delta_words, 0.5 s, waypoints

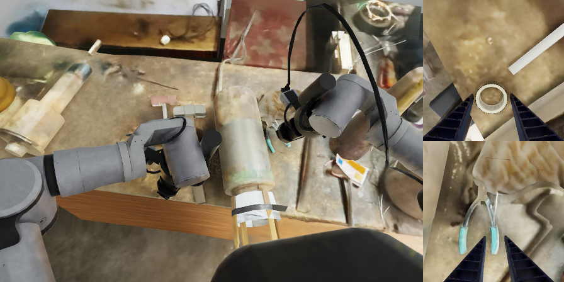R 232 692 377, -12 94 32, 93 0 37, 32. L -104 707 236, -22 97 13, 51 0 86, 59. Camera 719, 0 89 46, 100 0 0

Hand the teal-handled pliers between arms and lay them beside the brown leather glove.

R left 1 down 12 away 4 tipaway 0 close 32 L right 0 tipaway 0 open 1
